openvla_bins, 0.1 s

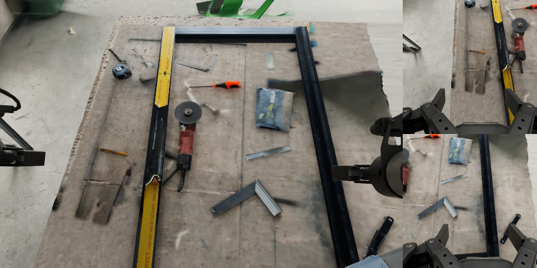R 330 84 664, 5 12 99, 100 4 -5, 87. L -371 45 660, 2 7 100, 100 7 -2, 87. Camera 1014, 0 -54 -84

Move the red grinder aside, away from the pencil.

113 123 142 123 128 129 254 128 128 128 128 128 128 254
